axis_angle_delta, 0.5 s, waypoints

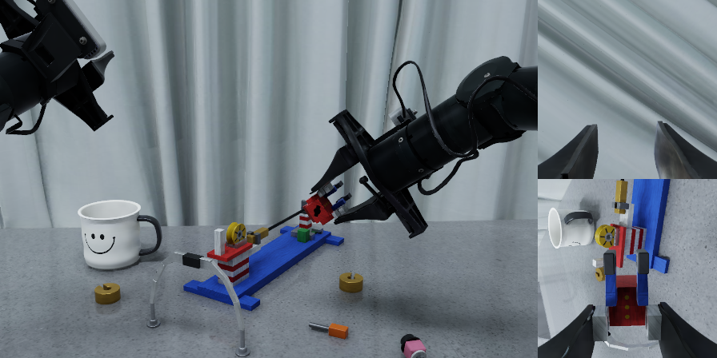R 364 -66 163, 46 65 -60, -26 -55 -79, 39. L 389 214 346, 92 -31 22, 0 -59 -81, 38. Camera -287 31 369, 96 -3 -27, -3 -100 0

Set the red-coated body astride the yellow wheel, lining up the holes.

right position: -0.5 3.7 4.5; rotation: 0.79 0.58 -0.21 20.5; gripper: 2.8
left position: -2.4 -6.9 -0.4; rotation: 0.44 -0.25 -0.87 20.1; gripper: 3.9
